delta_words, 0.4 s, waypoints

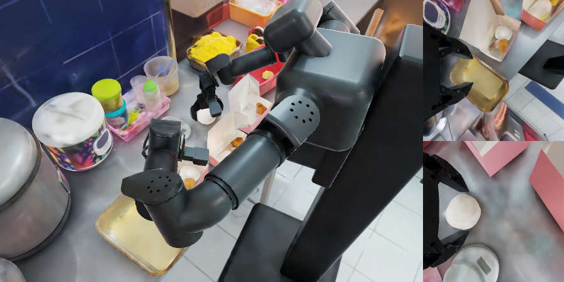R -25 1130 1052, -3 99 11, -94 0 -34, 103. L -167 925 544, -18 98 -7, 1 -7 -100, 67. Camera 1132, 0 78 63, 100 0 0

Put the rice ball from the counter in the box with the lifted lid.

R right 1 tipaway 0 close 13 L right 0 open 1
